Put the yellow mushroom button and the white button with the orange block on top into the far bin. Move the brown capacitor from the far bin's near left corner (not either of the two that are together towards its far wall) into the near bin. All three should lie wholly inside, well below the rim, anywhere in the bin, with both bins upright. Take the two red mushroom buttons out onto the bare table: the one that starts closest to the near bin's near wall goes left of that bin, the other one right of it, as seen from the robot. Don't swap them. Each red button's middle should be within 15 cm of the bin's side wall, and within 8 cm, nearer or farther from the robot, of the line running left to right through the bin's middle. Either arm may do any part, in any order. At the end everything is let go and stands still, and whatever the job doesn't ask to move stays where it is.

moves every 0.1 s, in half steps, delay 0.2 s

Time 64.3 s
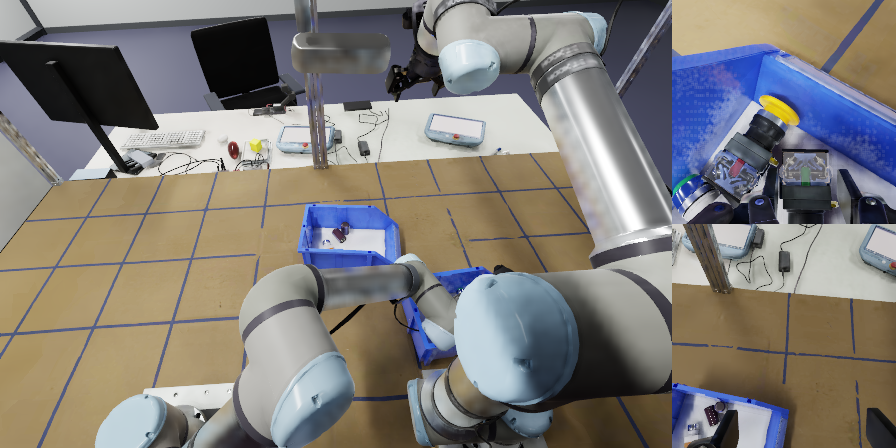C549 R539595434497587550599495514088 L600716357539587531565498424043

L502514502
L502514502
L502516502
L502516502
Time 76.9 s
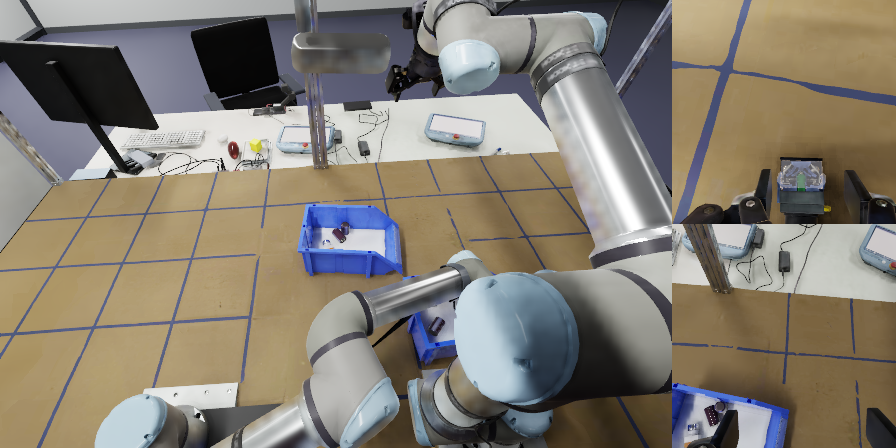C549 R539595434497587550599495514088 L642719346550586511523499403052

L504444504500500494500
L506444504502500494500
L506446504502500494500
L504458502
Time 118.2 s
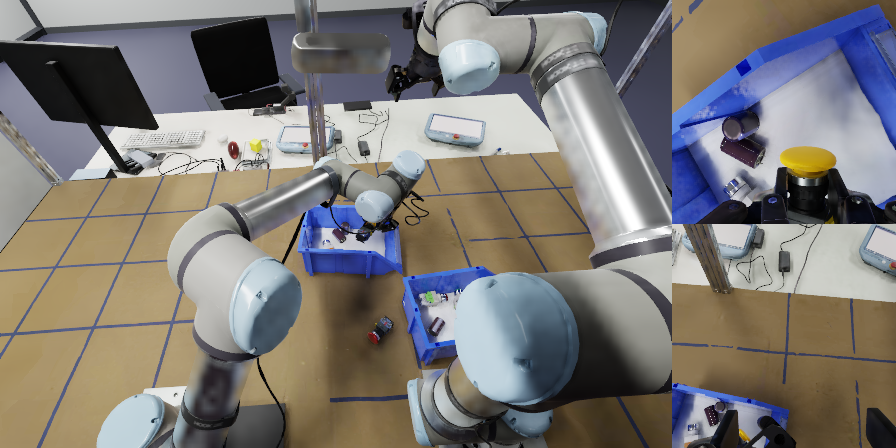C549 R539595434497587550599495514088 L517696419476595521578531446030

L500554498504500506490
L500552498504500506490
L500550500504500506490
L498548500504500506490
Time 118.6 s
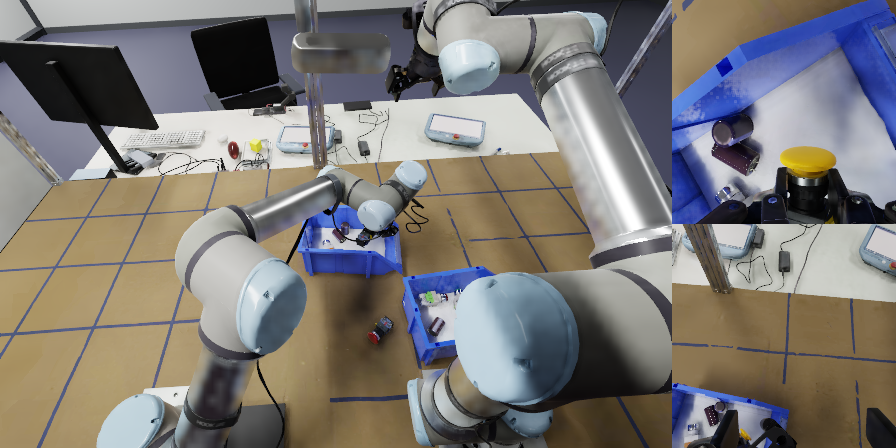C549 R539595434497587550599495514088 L517702419474594523577534446030

L498542500504500506490
L498540500504500506490
L498536500504500506490
L498534500
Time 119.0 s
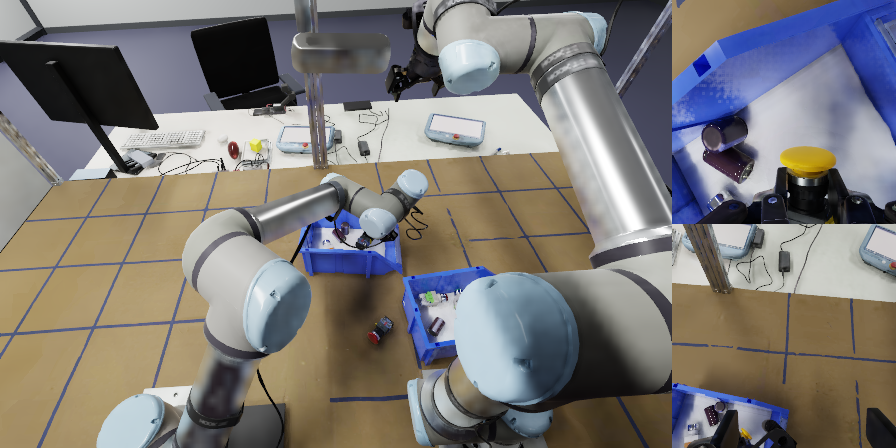C549 R539595434497587550599495514088 L517707419472593524576537447030

L498532500
L498530500502500504490
L498528500
L498524500
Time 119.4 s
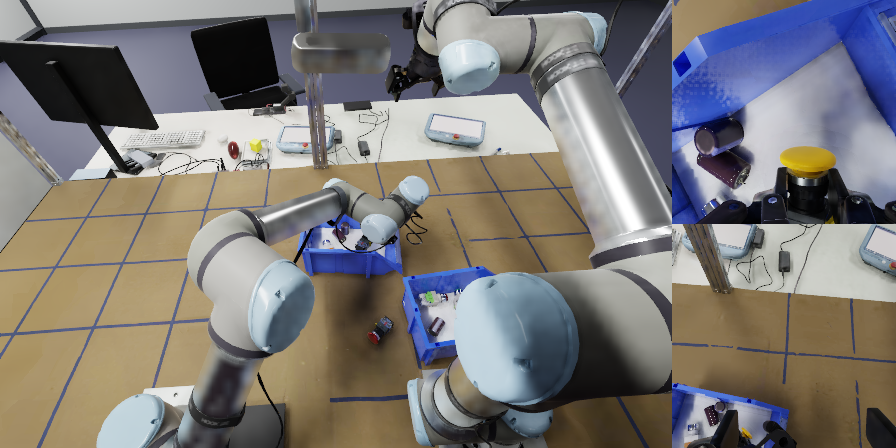C549 R539595434497587550599495514088 L517710419470592526576539448030

L498522500
L498520500
L498518500
L498518500
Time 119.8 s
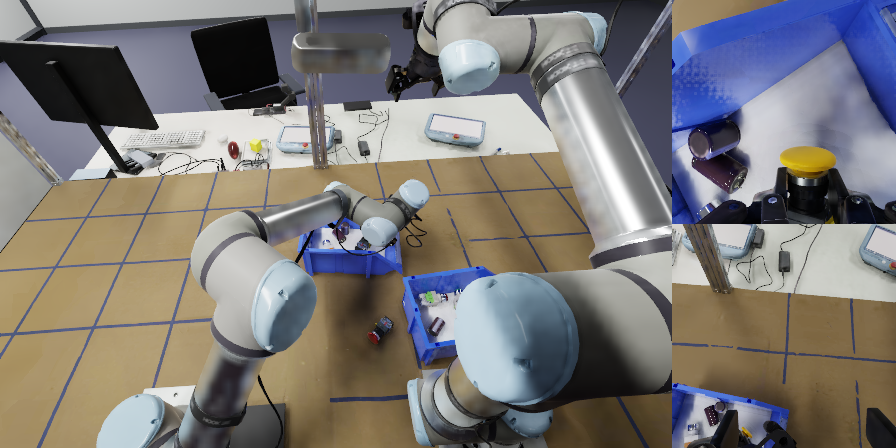C549 R539595434497587550599495514088 L516712419469591526575540448030

L496516500
L496516500
L496516502
L496516502
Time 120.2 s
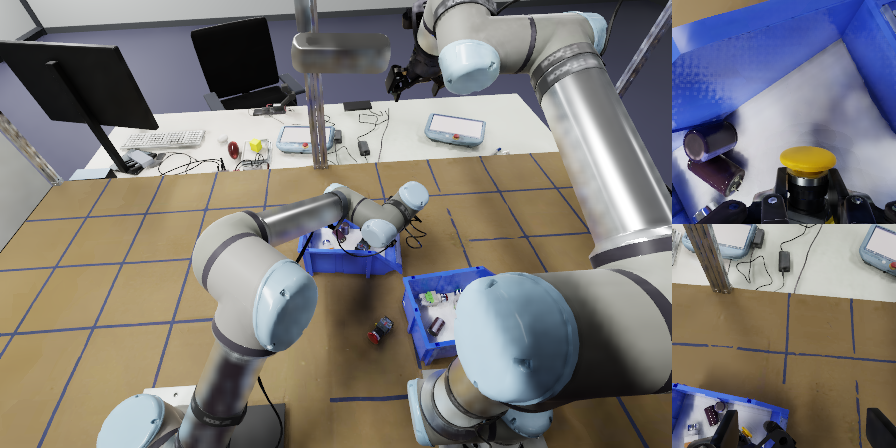C549 R539595434497587550599495514088 L516714419469591527575541448030

L496516502
L496514502
L496514500500500502490
L496514500
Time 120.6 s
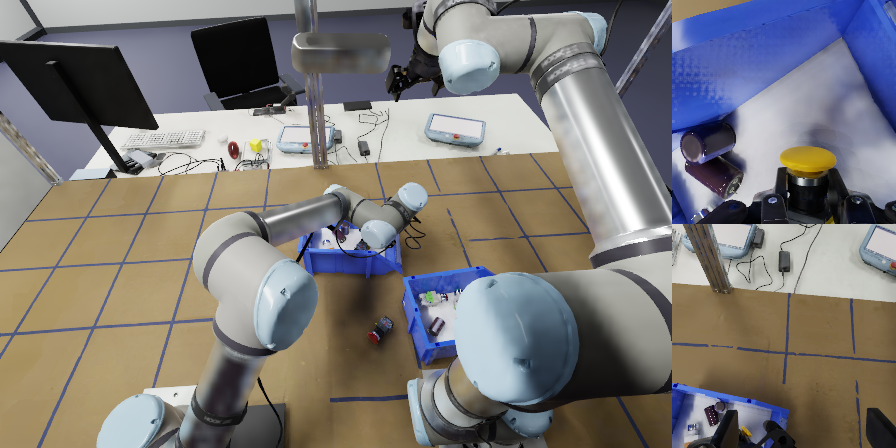C549 R539595434497587550599495514087 L516715420469591527575541448030

L498514500
L498514500
L498514500
L498514500
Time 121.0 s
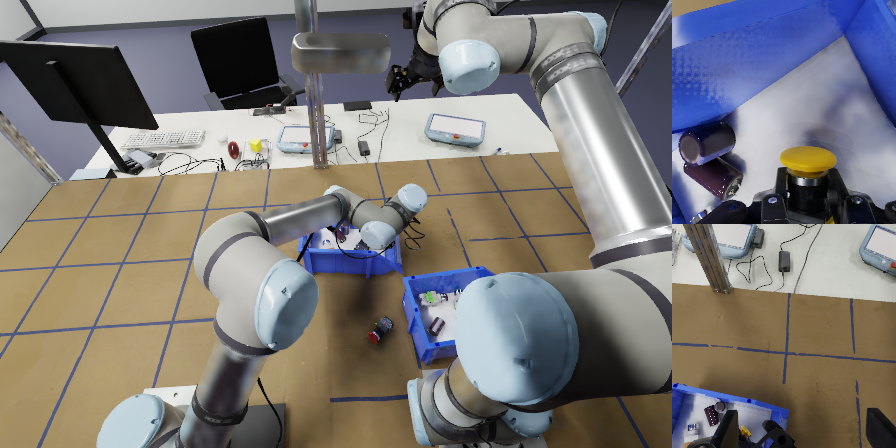C549 R539595434497587550599495514087 L516716420469591527575541448030

L498512500
L498510500
L498508500
L498508500
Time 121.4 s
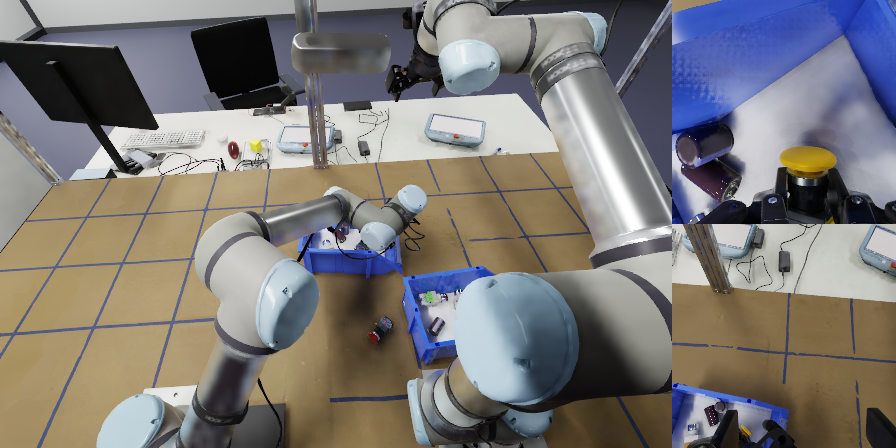C549 R539595434497587550599495514087 L516716420468591527575541449030

L498506500
L500504500
hold
hold
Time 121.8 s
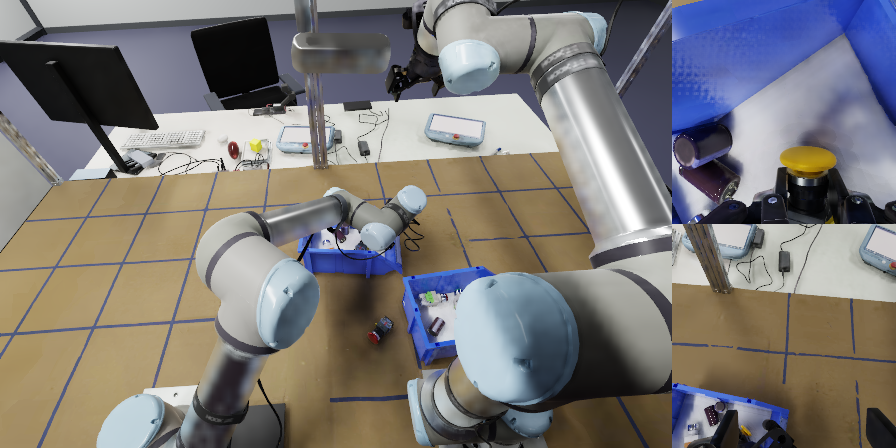C549 R539595434497587550599495514087 L515717420468591527575541448030

hold
hold
hold
L500498500500500500516
L500498500500500500516
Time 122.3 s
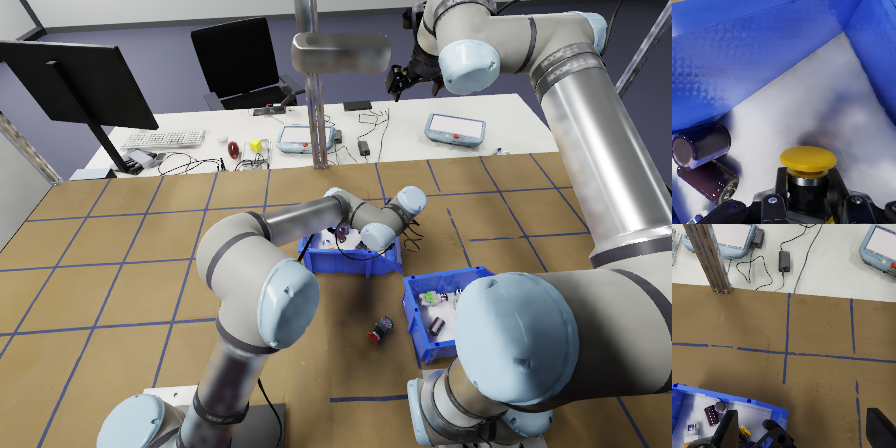C549 R539595434497587550599495514087 L515718420468591526575541448030

L502496498500500500516
L502494498500500500516
L504482496500500498515
L506470494
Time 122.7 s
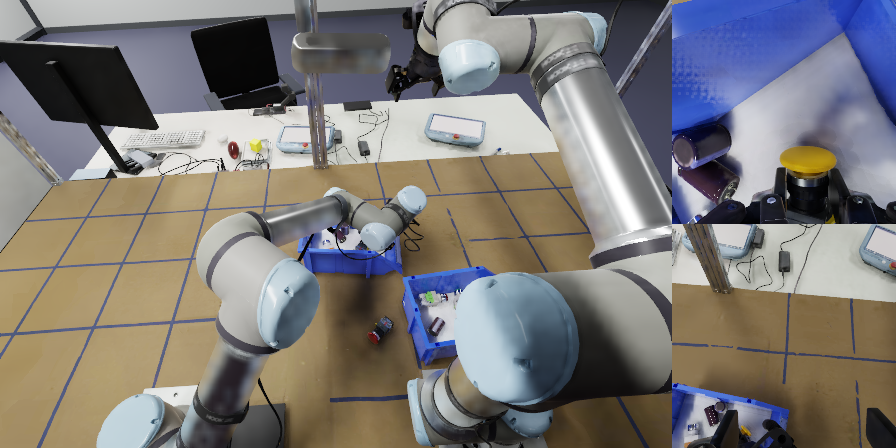C549 R539595434497587550599495514087 L515718420468591526575541448038

L510460492
L510454494500500496500
L510452494498500496500
L508450494496500494500
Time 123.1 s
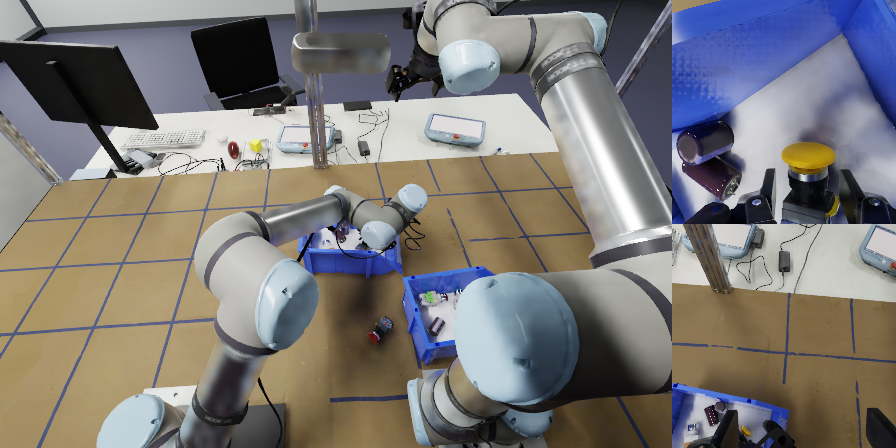C549 R539595434497587550599495514087 L516715419468591526575541448046

L506448496494500494500
L504450496494500494500
L502450498494500494500
L500450500494500492500
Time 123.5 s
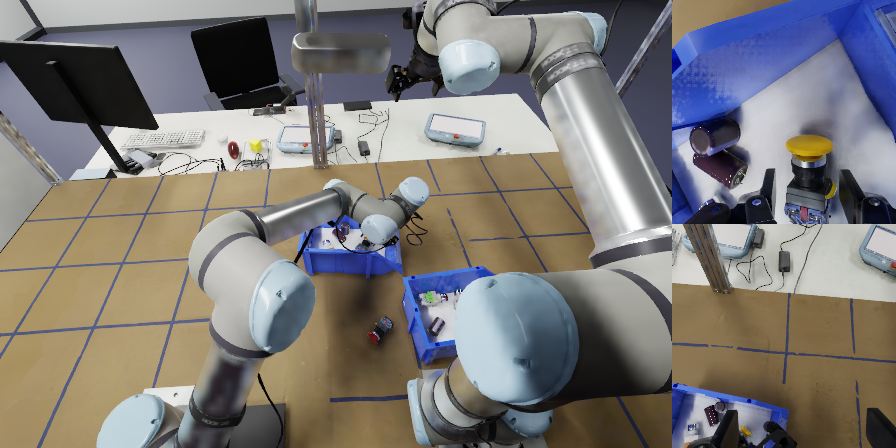C549 R539595434497587550599495514087 L517710419470592525576539447046

L500448500494500492500
L500446502496500492500
L498446502496500494500
L498446502496500494500
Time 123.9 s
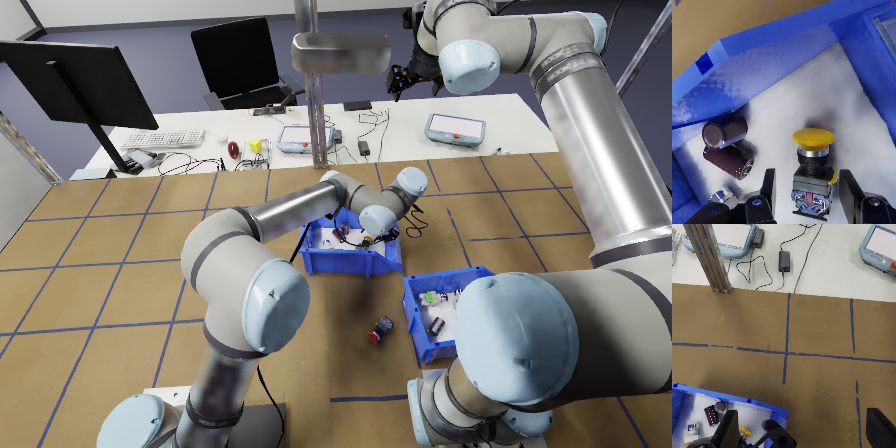C549 R539595434497587550599495514087 L517704418473594522577535447046

L498452500496500494500
L498452500496500494500
L498450502496500494500
L498450502496500494500
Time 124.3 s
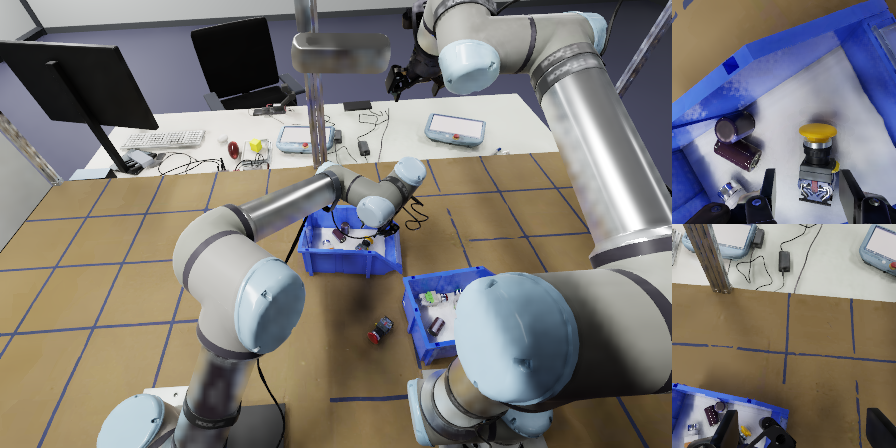C549 R539595434497587550599495514087 L517699418475595521578532446046

L498462502
L498472502
L498482502
L498488500
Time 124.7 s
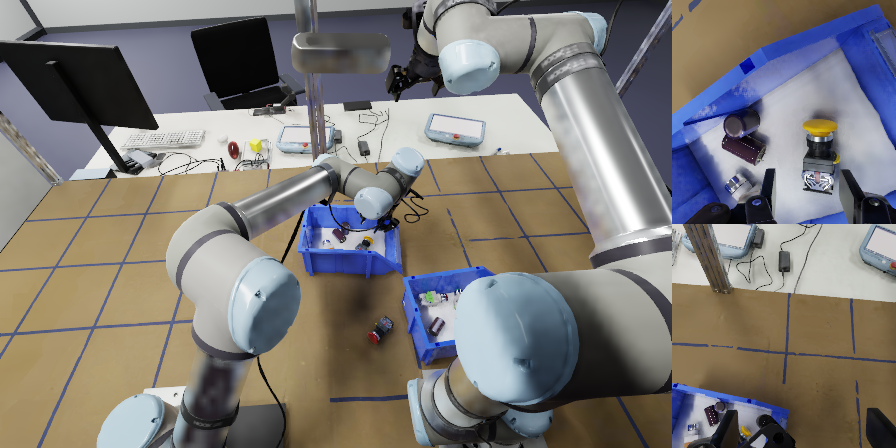C549 R539595434497587550599495514087 L517694419477595519578530445046

L498492500
L500494500
L500496500
hold
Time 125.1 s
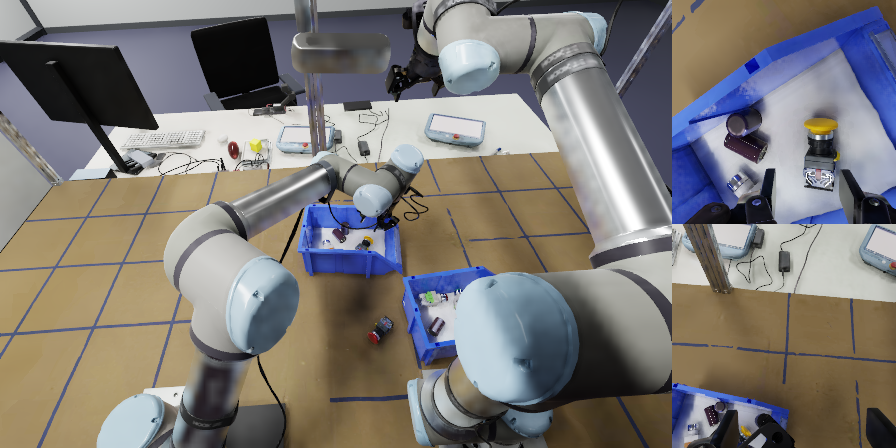C549 R539595434497587550599495514087 L517692419478596519579529445046

hold
hold
hold
hold
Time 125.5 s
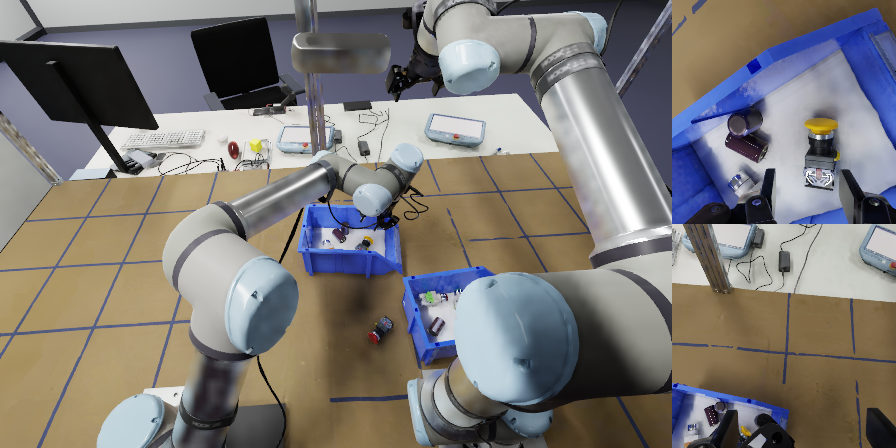C549 R539595434497587550599495514087 L517692419478596519579529445046

hold
hold
hold
hold
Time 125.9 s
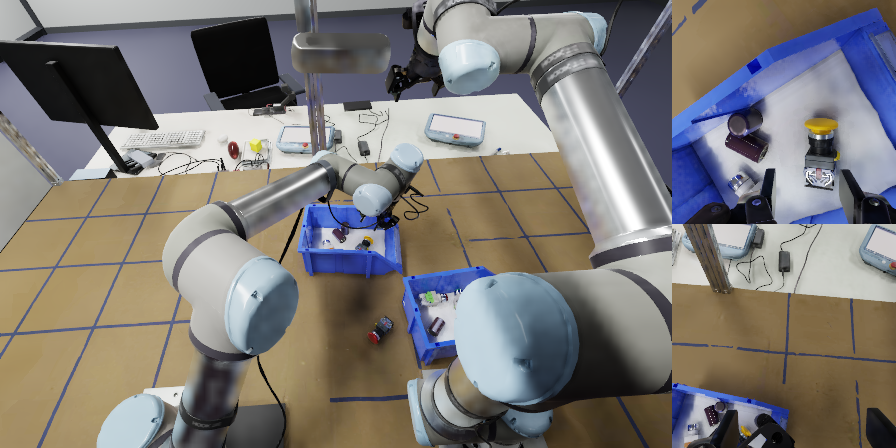C549 R539595434497587550599495514087 L517692419478596519579529445046

hold
hold
hold
hold
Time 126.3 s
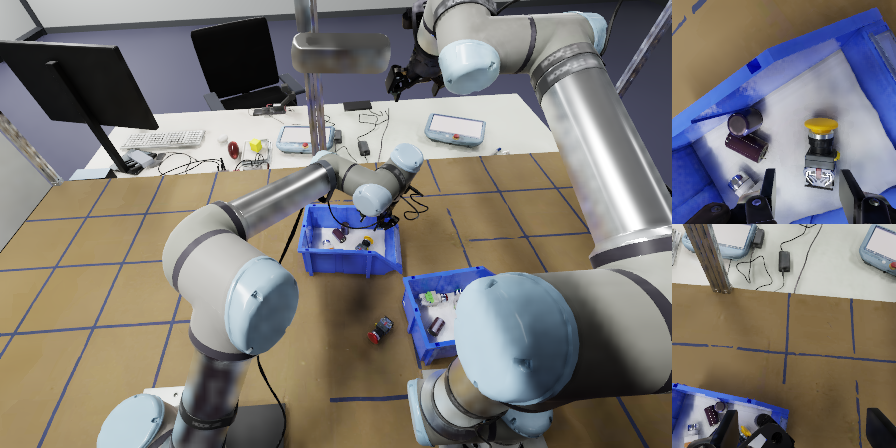C549 R539595434497587550599495514087 L517692419478596519579529445046

hold
hold
hold
hold
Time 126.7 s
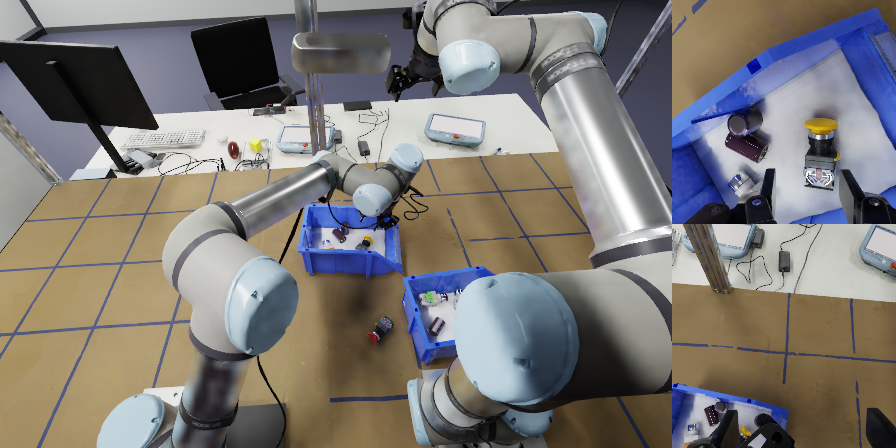C549 R539595434497587550599495514087 L517692419478596519579529445046

done
